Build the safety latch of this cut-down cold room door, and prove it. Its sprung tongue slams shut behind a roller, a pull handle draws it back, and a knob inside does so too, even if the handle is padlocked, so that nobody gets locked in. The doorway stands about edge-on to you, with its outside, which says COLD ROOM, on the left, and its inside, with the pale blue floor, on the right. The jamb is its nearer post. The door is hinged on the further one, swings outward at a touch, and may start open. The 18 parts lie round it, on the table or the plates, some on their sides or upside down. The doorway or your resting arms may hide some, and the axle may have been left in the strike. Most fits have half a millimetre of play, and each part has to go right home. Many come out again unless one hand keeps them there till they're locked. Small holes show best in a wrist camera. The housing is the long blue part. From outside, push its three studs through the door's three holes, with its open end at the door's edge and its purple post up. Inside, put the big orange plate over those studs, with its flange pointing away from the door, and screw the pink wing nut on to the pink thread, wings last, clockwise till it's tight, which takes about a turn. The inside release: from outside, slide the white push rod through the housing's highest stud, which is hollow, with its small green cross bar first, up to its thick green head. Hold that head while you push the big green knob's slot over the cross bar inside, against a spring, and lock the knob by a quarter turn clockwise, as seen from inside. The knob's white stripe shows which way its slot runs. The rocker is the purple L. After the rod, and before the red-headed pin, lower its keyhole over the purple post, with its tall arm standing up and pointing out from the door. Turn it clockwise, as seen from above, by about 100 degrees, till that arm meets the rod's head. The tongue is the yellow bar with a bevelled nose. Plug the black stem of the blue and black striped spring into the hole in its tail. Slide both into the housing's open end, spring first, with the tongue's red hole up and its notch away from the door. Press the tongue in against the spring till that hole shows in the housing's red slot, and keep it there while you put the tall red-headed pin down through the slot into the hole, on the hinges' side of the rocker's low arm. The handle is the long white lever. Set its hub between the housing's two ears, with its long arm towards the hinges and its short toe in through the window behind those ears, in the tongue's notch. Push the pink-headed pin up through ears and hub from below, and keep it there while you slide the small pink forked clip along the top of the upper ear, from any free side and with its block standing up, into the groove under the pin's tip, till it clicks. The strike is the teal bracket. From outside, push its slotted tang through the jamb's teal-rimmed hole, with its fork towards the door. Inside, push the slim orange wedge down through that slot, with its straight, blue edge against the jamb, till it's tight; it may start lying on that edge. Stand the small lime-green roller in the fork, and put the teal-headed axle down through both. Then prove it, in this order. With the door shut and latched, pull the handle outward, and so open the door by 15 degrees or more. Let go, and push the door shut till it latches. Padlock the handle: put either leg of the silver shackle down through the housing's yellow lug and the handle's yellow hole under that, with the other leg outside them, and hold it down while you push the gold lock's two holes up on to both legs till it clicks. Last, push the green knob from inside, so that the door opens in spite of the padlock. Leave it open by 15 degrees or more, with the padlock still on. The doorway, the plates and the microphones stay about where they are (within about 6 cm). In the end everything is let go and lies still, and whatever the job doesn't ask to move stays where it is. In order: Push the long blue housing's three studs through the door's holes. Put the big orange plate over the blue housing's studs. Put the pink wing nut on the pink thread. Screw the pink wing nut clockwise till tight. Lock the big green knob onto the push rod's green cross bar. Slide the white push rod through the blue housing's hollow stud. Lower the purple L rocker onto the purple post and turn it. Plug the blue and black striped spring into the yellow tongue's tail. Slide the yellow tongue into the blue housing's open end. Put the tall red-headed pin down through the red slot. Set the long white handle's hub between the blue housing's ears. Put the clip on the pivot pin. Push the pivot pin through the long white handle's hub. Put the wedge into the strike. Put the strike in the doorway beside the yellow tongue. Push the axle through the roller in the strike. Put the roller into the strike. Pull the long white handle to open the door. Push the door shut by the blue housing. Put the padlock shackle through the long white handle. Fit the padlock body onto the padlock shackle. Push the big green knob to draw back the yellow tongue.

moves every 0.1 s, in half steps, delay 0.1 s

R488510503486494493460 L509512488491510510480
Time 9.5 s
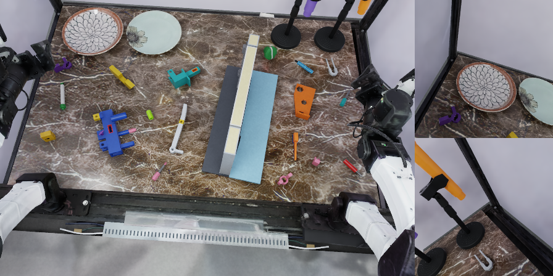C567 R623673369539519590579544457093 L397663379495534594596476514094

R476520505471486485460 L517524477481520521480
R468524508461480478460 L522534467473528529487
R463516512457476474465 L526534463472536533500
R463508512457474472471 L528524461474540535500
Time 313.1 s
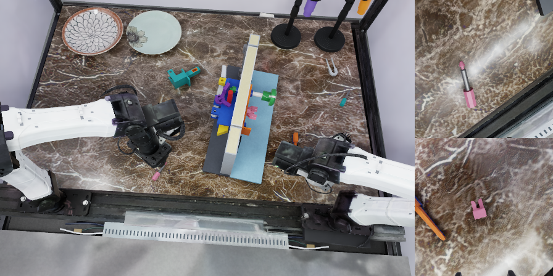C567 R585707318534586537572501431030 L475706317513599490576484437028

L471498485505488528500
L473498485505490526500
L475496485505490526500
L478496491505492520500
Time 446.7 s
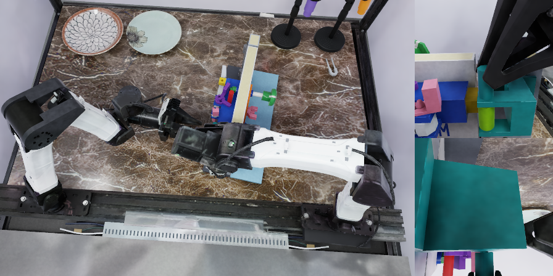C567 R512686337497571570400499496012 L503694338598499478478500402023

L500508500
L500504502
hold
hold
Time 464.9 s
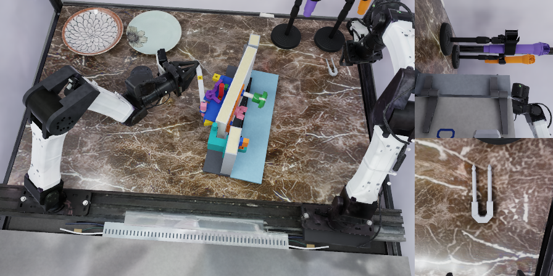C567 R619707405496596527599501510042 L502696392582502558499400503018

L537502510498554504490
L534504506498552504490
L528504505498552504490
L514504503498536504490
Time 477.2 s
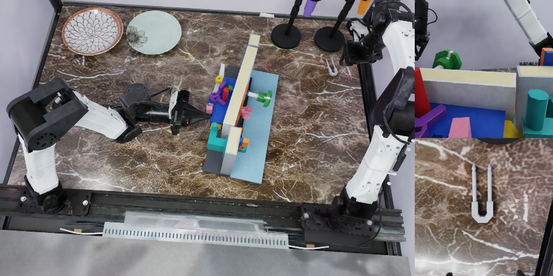C567 R619707405496596527599501510042 L510692345600498493493503400000

L527520483494498504500
L529520483494500504500
L533520480494502504500
L535520480494504504500
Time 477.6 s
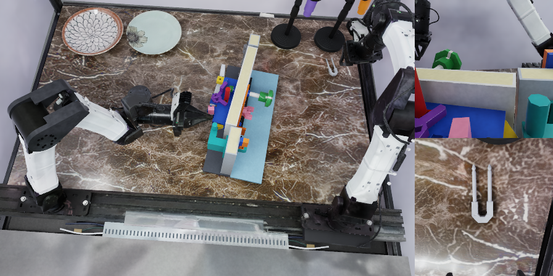C567 R619707405496596527599501510042 L511692345600498495495503400000

L533520482494504504500
L525520487494504504500
L518520493494500504500
L514520499494500504500
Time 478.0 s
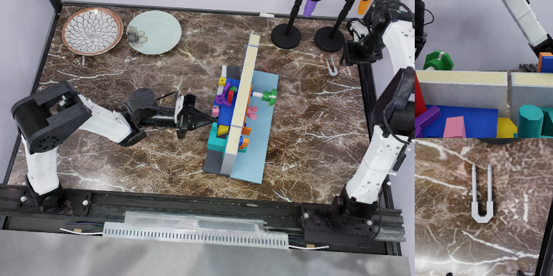C567 R619707405496596527599501510042 L514692343600498494494503400000

L514522499494500504500
L514518497
L512514497
L510514498
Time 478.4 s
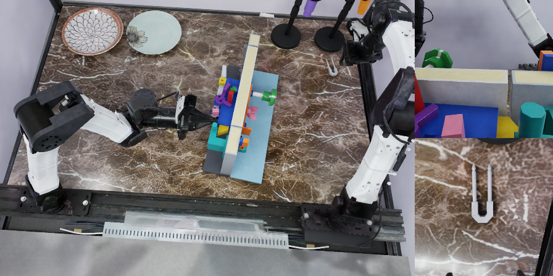C567 R619707405496596527599501510042 L514693342600497494494502400000

L510514498
L510514498
L510514498
L510514498
L510514498
L510514498
L510514498
L510514498
L496514500
L484512503
L474512505498502504500
L474512505
L470512503
L468508506
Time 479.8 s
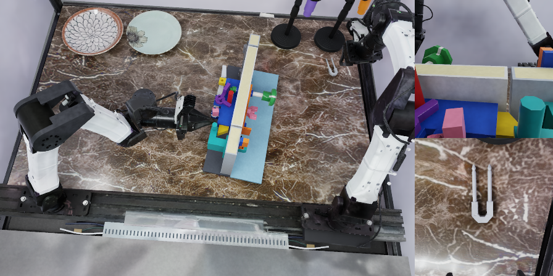C567 R619707405496596527599501510042 L513693343600498493493501400000

L466504504
L466500504
L466494504
L468490504504500498500
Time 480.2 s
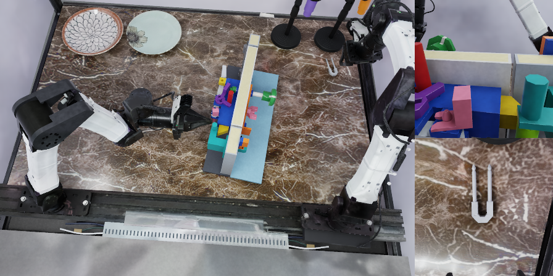C567 R619707405496596527599501510042 L511696344600501494494499400000

L472484501
L478480499506500496500
L482476499506502496500
L484478499506502496500
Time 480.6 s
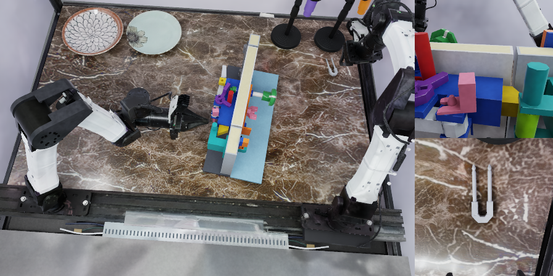C567 R619707405496596527599501510042 L509697344600502494494498400000

L484480499504500496500
L484482499504500496500
L488484499
L492488500
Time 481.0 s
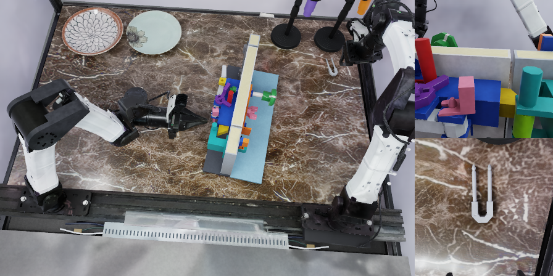C567 R619707405496596527599501510042 L508696344600501494494498400000

L498494500
hold
hold
hold
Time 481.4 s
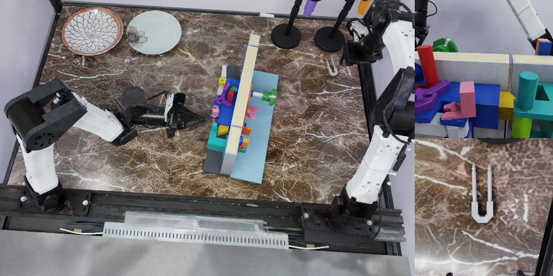C567 R619707405496596527599501510042 L507694344600500494494499400000

hold
hold
R497526512502500498500
R493552526
R493560528504500496500
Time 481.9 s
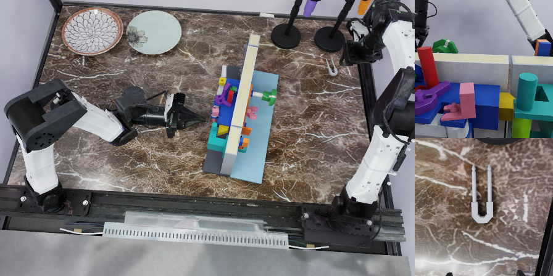C567 R619708405496596527599501510042 L507694344600499494494500400000

R498574532
R495586530
R495572526
R495570522
